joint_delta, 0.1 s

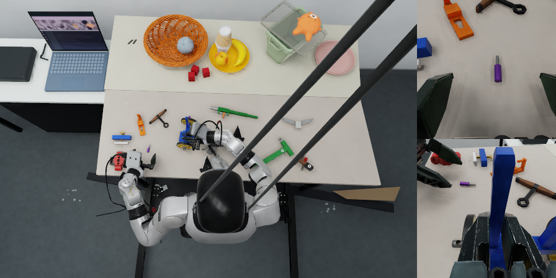R joints -50 -12 36 11 23 24 39, 288 131 76, 12 93 -35, 99 -13 0, 10. L joints 17 31 40 -27 -20 42 -43, 228 293 32, 85 -18 -50, -20 -98 1, 81. Camera -37 39 1046, 31 0 -95, 1 -100 1

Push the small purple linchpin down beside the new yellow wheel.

R500500500500500500500490 L495498485512506485502459
